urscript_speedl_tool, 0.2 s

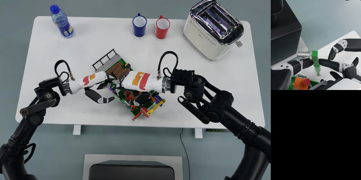R -45 713 177, -56 70 -44, -79 -29 55, 7, tips -8 117 202, -9 149 204, -16 119 145, -37 123 145, -55 128 144. L -78 733 205, 77 26 -58, 63 -17 76, 26, tips -17 121 184, -11 175 185, 1 134 131, 21 141 129, 39 150 128. Camera 1023, 0 96 29, 100 0 0

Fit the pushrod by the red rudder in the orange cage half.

speedl(in_tool([-0.001, 0.001, 0.002, -0.01, 0.01, 0.00]), a=5) # right
rq_move(255) # right
set_thumb([0.000, 0.000, 0.000]) # right
set_index([0.000, 0.000, 0.000]) # right
set_middle([0.000, 0.000, 0.000]) # right
set_ring([0.000, 0.000, 0.000]) # right
set_little([0.000, 0.000, 0.000]) # right
speedl(in_tool([0.000, -0.001, 0.001, 0.00, 0.00, 0.00]), a=5) # left
rq_move(169) # left
set_thumb([0.000, 0.000, 0.000]) # left
set_index([0.000, 0.000, 0.000]) # left
set_middle([0.000, 0.000, 0.000]) # left
set_ring([0.000, 0.000, 0.000]) # left
set_little([0.000, 0.000, 0.000]) # left
